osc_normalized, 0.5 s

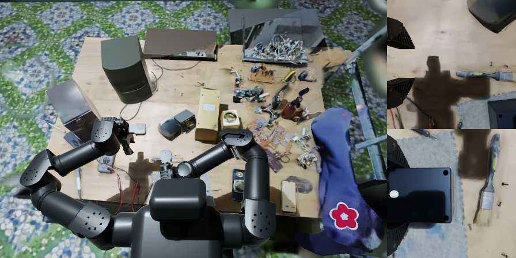R 215 52 46, 0 -1 -100, 12 -99 1, 80. L 394 269 137, 0 0 -100, -100 0 0, 48. Camera -11 -50 1244, 41 0 -91, -1 -100 -1

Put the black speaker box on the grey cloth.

[-0.005, -0.003, 0.079, -0.002, -0.001, -0.013, -1.00, 0.000, 0.000, 0.000, 0.000, 0.000, 0.000, 0.10]
